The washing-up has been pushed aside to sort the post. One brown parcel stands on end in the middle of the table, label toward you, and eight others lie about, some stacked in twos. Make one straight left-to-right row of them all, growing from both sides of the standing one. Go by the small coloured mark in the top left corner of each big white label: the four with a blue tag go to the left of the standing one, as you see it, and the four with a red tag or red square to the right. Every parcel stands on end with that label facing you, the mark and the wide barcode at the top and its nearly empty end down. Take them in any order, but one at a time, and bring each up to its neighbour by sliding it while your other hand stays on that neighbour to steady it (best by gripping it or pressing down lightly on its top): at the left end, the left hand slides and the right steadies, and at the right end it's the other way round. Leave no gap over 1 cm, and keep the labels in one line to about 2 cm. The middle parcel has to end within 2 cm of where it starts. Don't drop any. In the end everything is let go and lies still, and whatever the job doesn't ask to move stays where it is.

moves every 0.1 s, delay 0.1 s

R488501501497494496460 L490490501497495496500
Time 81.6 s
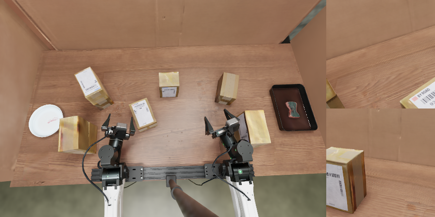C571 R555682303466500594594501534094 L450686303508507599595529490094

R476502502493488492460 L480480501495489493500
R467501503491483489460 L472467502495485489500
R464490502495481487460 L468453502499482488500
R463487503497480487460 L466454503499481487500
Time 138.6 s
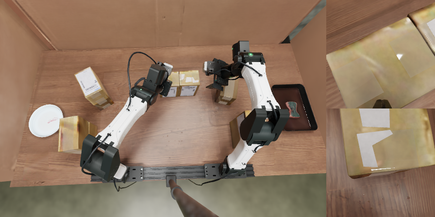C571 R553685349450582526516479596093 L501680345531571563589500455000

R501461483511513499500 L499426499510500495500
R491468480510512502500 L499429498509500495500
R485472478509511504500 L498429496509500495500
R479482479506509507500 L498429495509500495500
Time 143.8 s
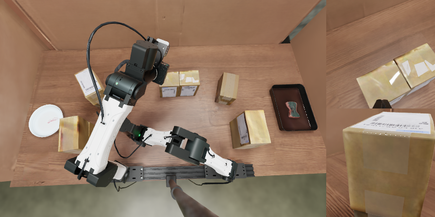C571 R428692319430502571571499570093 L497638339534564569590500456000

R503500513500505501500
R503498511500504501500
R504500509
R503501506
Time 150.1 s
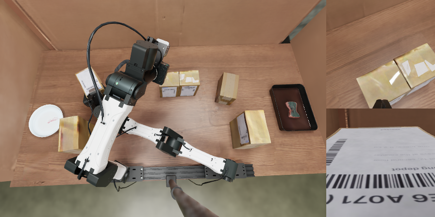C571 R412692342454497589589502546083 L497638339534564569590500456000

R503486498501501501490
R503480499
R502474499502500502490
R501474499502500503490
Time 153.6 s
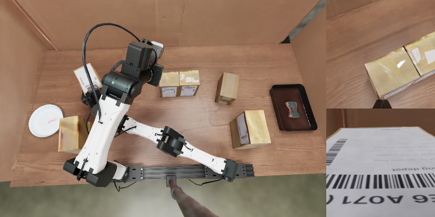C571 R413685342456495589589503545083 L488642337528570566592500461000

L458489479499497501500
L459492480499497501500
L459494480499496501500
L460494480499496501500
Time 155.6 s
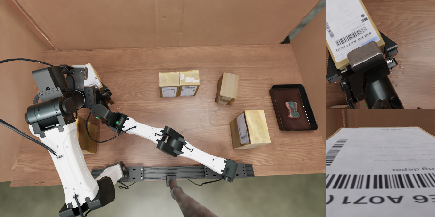C571 R413685342455495589589503545082 L429645314495581559600505502000

L492497489501498501500
L493497489
L494497489500499501500
L494498488500499501500
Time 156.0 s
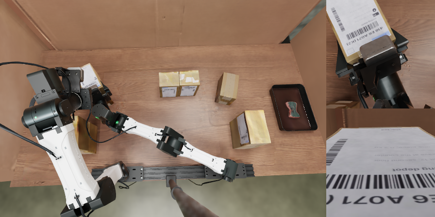C571 R413685342455495589589503545082 L426646313492581558600506505000

L494497489
L496497491
L500496492
L502496493
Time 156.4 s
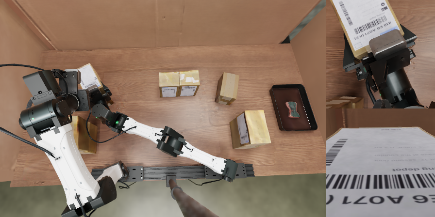C571 R413685342455495589589503545082 L424646312491582557600507506000

L502495493
L502495493
L502495493
L501496495
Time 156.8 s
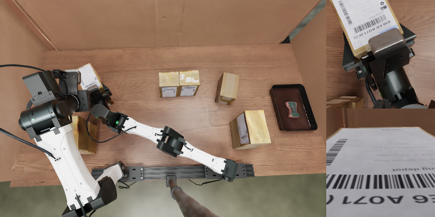C571 R413685342455495589589503545082 L425645311491581558600507505000

L501498497
hold
hold
hold
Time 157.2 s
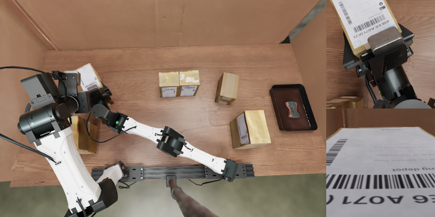C571 R413685342455495589589503545082 L425645310492581558600507505000

hold
R499488507500493499490 L488505493498495500500
R498475513499487498490 L477511486496492500500
R501463516498482494490 L471516481495491500500
R509445521499481493490 L472518480494492500500
R520426522500482493490 L475521480494494499500
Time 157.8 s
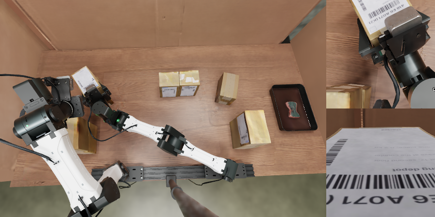C571 R410689344442507581581496558082 L416650304486584552599506516000

R518428514502487497490 L486514488496497499500
R519433507502487494490 L487516488496498498500
R523452502501487487490 L487520487495499497500
R527461499501486482490 L485528484493498495500
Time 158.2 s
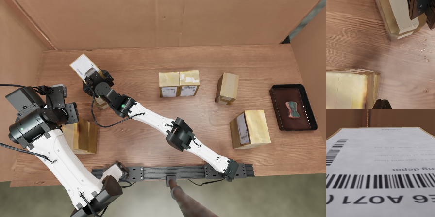C571 R416674348434516573573490568082 L410657298486588546598504522000

R533460499502487482490 L489528488494500495500
R539457501504488482490 L492526491494501495500
R542461499504489482490 L496517497497502497500
R542468495504489481490 L497508501
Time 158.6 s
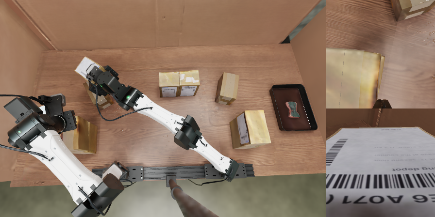C571 R426670347431536563559477577082 L407665293490591539597501523000

R542476491503489480490 L497504503
R541483489502489480490 L497502504
R542487488501488480490 L497502504
R542489488501488481490 L497502504
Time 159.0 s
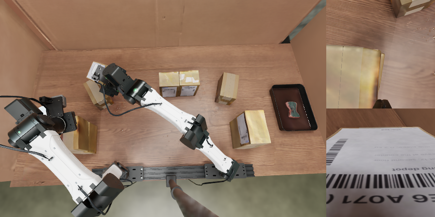C571 R438673343437557553542467584082 L407665293490591540598501522000

R541487487501488483490 L498502503
R540486486500488485490 L499502502
R539488484499487485490
R537494483498487486490
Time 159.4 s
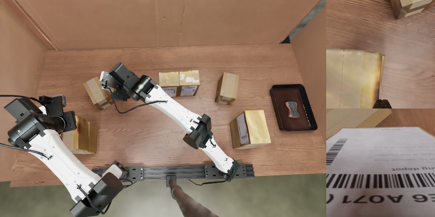C571 R449678336448575542523465591082 L407665294491591540598500522000

R534498484497487487490
R534501483496487487490
R534506481494488486490
R532509481493488486490
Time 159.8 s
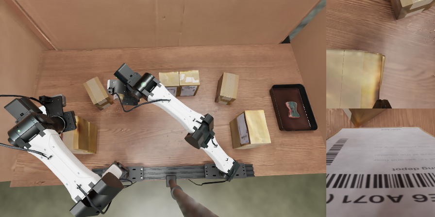C571 R459684330459586529504470595082 L406666294491591540598500522000

R530513482493488486490
R526516484493488487490
R524522486493488486490
R523530485491488485490
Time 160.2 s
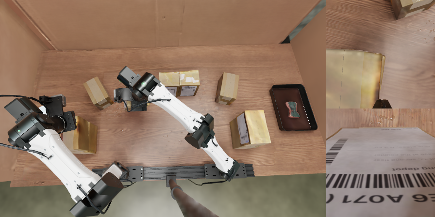C571 R468690322472595516489480597082 L406666294491591540598500522000

R519536487491489485490
R516536488492490486490
R512526492495492489490
R510520494496493491490
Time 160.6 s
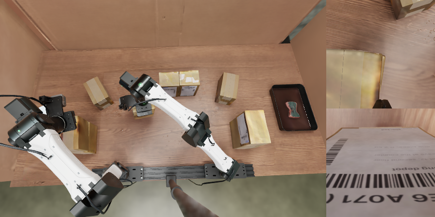C571 R473700318486599505478492597082 L406666294491591540598500522000

R509517496497494492490
R507517496498494493490
R506516497498496494490
R505515497498497495490
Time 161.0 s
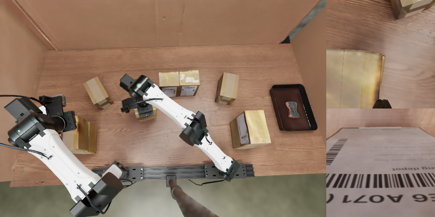C571 R474704318492600503474495596082 L406666294491591540598500522000

R505515497498498495490
R505514497498498496490
R505514497498498496490
R505515497497498496490
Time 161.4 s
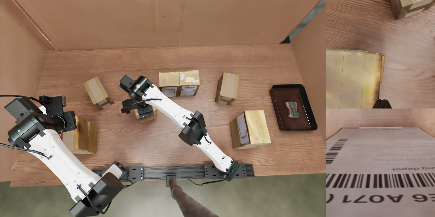C571 R474706318492600502473496596082 L406666294491591540598500522000

R506516496497498495490
R506515496497498495490
R506512496498499496490
R505508497498499497490
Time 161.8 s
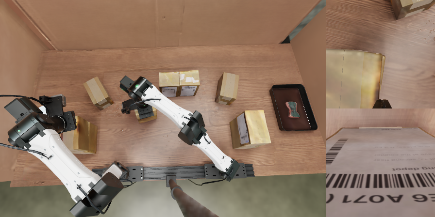C571 R474709318494600501473497596082 L406666294491591540598500522000

R506507496498499497490
R505506496498499497490
R506506496498499497490
R505505497499499497490
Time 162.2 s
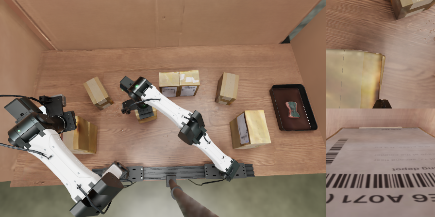C571 R474710317495600501472498596082 L406666294491591540598500522000

R504504497
R503502498
R502501498
R502500499
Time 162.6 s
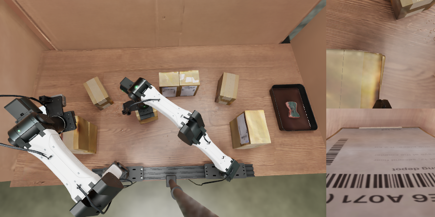C571 R475711317496600500471499596082 L406666294491591540598500522000

R502499499
hold
R501499500499500500514 L511502503501507500540
R500499500499500500512 L521504506501515501540
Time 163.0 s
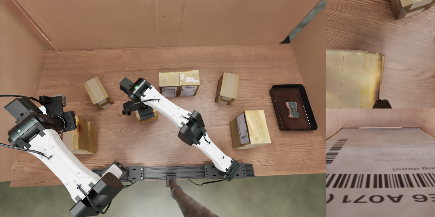C571 R475711317497600500471499596085 L407666294491592539598500521017

R511495504500501501509 L530505507502521502540
R519490511 L533501508504525504540
R528482511 L534500507505526504540
R532477514 L533500507505527504525
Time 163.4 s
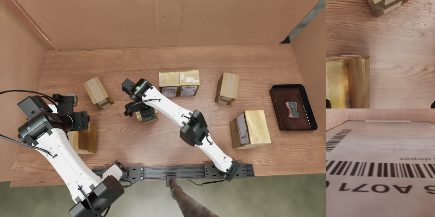C571 R480711316500600498471502596093 L416669297500591541600500499084

R531476516501500503500 L533502507505527504510
R529474515502499504500 L533502507506527504500
R529473515502498504500 L533503506506527504500
R529473515503498504500 L533504506505527503500
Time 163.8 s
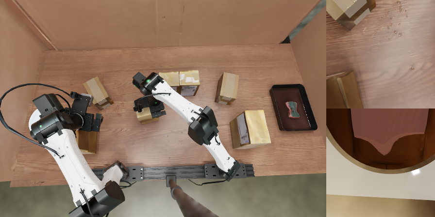C571 R491707320500600497472503596093 L426672299509590542596503473093

R529473509502501504500 L533504506505527503500
R531473503501503504500 L532505506505527503500
R530472494500506506460 L532504505506527503500
R530472488499509507460 L532504505506527502500
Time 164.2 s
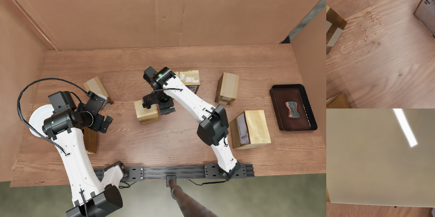C571 R502702320500600495475504597073 L436676302519589540585505448093

R529471486499512509460 L532503504507527502500
R528471486499515511460 L532503504507526502500
R524468498501515514460 L532503503507526502500
R520465510502514516477 L531503503508526502500
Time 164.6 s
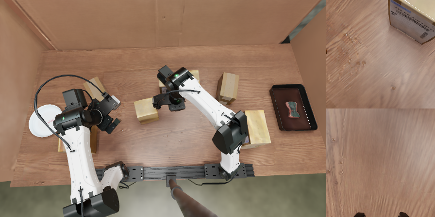C571 R513694315491599494487505599004 L446678303528588538569509428093

R513465524505510518500 L532505503508526502500
R508467530506507517500 L533507504508526502500
R502469535508504517500 L530511505506521501500
R498466540510503519500 L525515507504516500500
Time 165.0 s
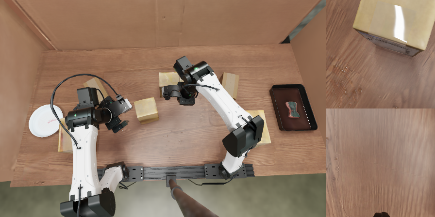C571 R518686322477597500498500600000 L455681306536586537548517414093

R494473544508503520500 L518518508502510500500
R492480545506503520500 L513518508500506500500
R489488545502504522500 L508511504499503499500
R489493540499505522500 L505505501
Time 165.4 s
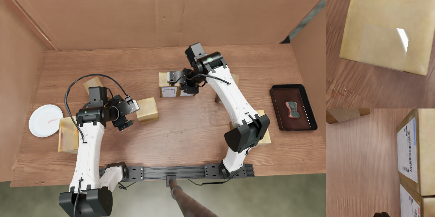C571 R518680336459591509504493600000 L460687309538585535541518411093

R491492530498504519500 L503501499
R493488525499504518500 L503500499
R494484523500505517500 L503500499
R496484523499505516500 L502499500
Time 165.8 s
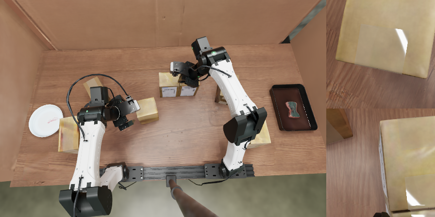C571 R517680343445583509510495599000 L460688309539586534541518410093

R497486521499505514500 L502499500
R497490516499504511500
R496493514499503509500
R496495514500503509500
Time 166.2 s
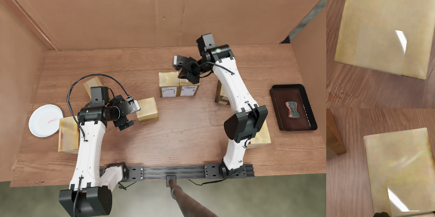C571 R517678346438578510513498599000 L460688309539586534541517410093

R496498516500504509500
R497501514499504508500
R498506511497504507500
R499506508496503506500
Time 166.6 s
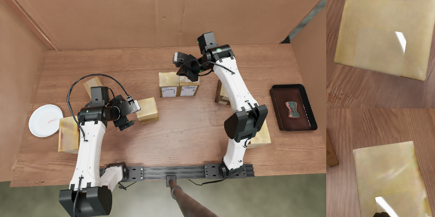C571 R515677350433573513516496599000 L460688309539585534541517410093

R501505506496503504500
R501504505497502503500
R501504505498502502500
R502504505498501502500
